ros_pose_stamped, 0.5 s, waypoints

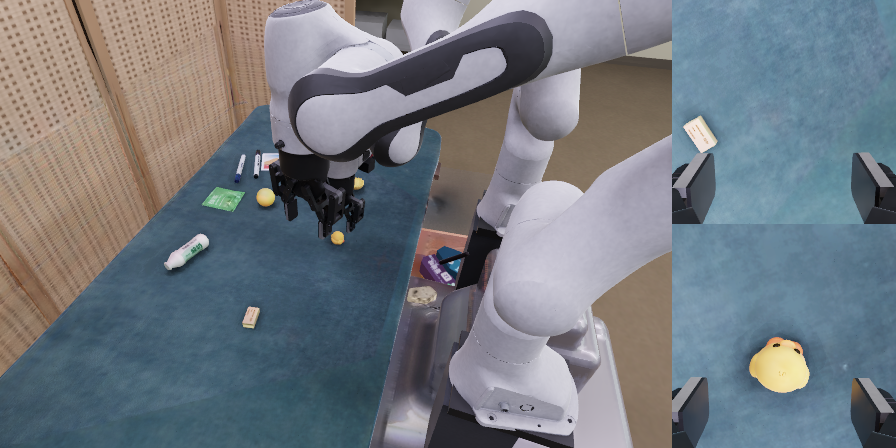R 390 -17 70, -1 0 -100, -95 33 1, 65. L 354 242 292, 0 1 -100, -94 33 0, 63. Camera 129 738 767, 25 -71 -66, -94 -34 0
right_pose: {position: {x: 0.3897, y: -0.0167, z: 0.0696}, orientation: {x: 0.580, y: -0.814, z: -0.002, w: 0.002}}
right_gripper: {position: 0.0654}
left_pose: {position: {x: 0.3538, y: 0.2416, z: 0.2916}, orientation: {x: -0.580, y: 0.815, z: 0.002, w: 0.002}}
left_gripper: {position: 0.0628}

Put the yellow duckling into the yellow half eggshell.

right_pose: {position: {x: 0.3891, y: -0.0171, z: 0.0559}, orientation: {x: 0.581, y: -0.814, z: -0.001, w: 0.002}}
left_pose: {position: {x: 0.3534, y: 0.2405, z: 0.2899}, orientation: {x: -0.581, y: 0.814, z: 0.002, w: -0.001}}
left_gripper: {position: 0.0627}
